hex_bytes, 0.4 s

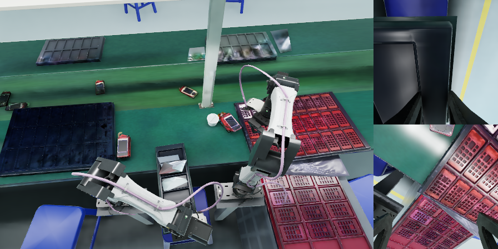R 309 713 440, 2 100 2, 73 -2 69, 89. L -33 858 69, -3 100 1, 17 2 -99, 26. Camera 938, -1 85 53, 100 1 0

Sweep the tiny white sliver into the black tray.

6FB9577C280B8109150008DF61280C80180069DFFF
